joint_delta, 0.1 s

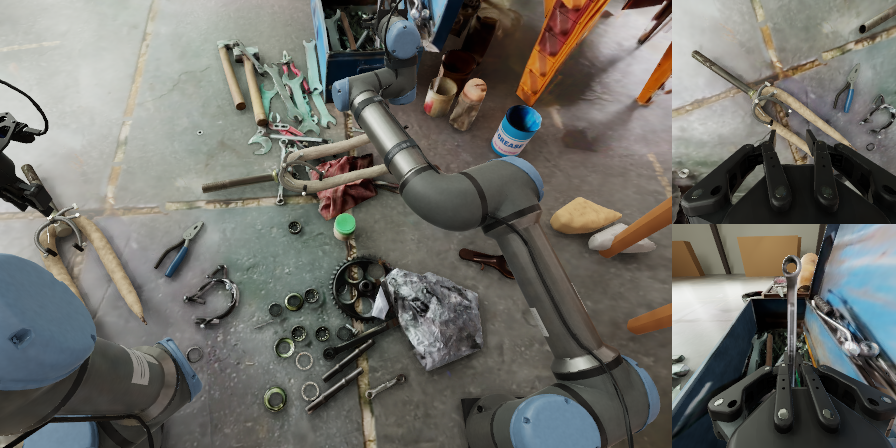R joints -69 -167 -19 -20 74 7, 1079 -186 172, 91 6 -42, 6 -100 0, 13. L joints -51 -87 -111 -72 90 54, 427 570 181, -1 0 -100, -26 -97 1, 48. Camera 12 -6 880, 47 -4 -88, -2 -100 4

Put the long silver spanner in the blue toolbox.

R500498502500500500487
